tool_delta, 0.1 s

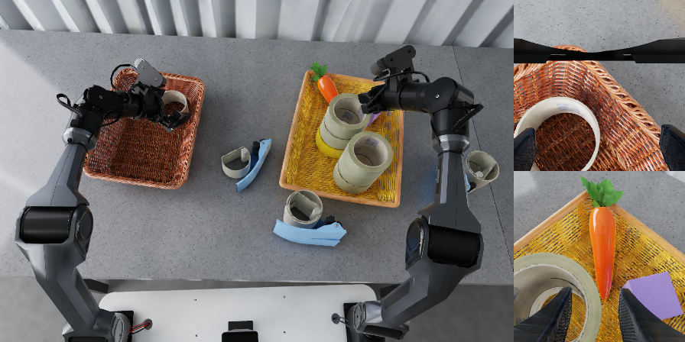R 289 677 495, -34 75 56, 86 1 51, 33. L -180 759 510, 51 69 51, 71 -1 -70, 94. Camera 868, 4 92 40, 100 -4 0

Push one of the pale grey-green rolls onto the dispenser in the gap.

R485501519500497500501 L489543499496501503501
